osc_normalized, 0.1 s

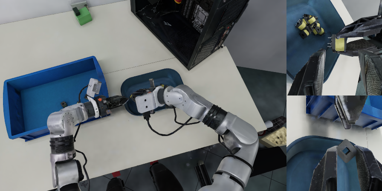R 360 -43 130, 39 72 -57, 83 -1 55, 14. L 359 -4 138, 17 -94 -29, -54 -33 77, 33. Camera 118 -9 761, 35 -9 -93, -25 -97 0

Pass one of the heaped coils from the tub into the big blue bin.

[0.001, 0.000, -0.003, 0.000, 0.000, 0.000, 1.00, 0.000, 0.000, 0.000, 0.000, 0.000, 0.000, 0.20]
